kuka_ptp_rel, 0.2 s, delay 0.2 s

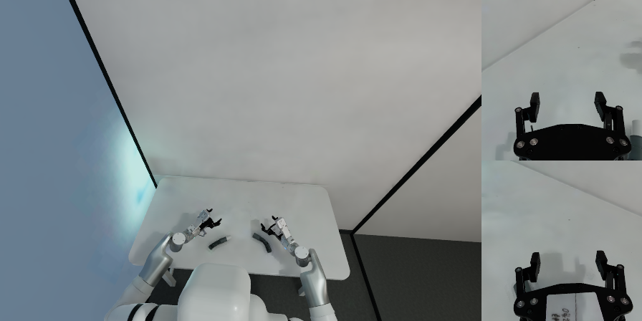R joints -2 37 -8 -108 25 20 23, 495 -177 131, 78 56 -30, 61 -79 11, 70. L joints -6 40 21 -111 -24 25 -13, 504 123 132, 78 -54 -32, -61 -77 -19, 70. Camera -50 -40 1170, 69 4 -72, 8 -100 3

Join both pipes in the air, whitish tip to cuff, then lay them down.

R: PTP_REL {A1 3.34, A2 4.34, A3 -2.41, A4 1.04, A5 0.12, A6 3.65, A7 6.24}
L: PTP_REL {A1 -0.47, A2 3.17, A3 0.51, A4 -2.44, A5 -1.49, A6 5.57, A7 -3.41}
